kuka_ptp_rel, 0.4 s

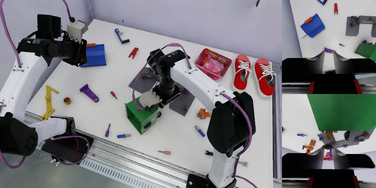R joints 48 110 98 -77 0 -98, 270 -49 121, 0 0 -100, 55 84 0, 28. L joints 14 58 61 -49 16 16, 267 330 218, 72 -12 -68, -16 -99 0, 30. Camera -153 -67 800, 50 17 -85, 33 -94 1

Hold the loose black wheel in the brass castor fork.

R: PTP_REL {A1 1.04, A2 -0.05, A3 -0.05, A4 0.02, A5 0.00, A6 1.00}
R: GRIP(0.0)
L: GRIP(29.6)
